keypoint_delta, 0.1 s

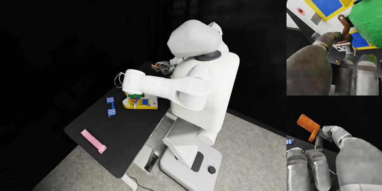R 107 673 980, -93 -37 1, 33 -81 48, 8, tips -40 -87 192, -40 -102 193, -24 -79 96, -4 -83 91, 16 -88 80. L 2 836 806, 27 96 1, -7 1 100, 16, tips -41 82 194, -41 104 193, -25 76 100, -5 79 94, 14 83 85. Camera 935, 0 74 67, 100 0 0

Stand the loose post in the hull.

R492497483508482523505498518t500500500i500500500r500500500l500500500 L500500500500500505500500496i500500500r500500500
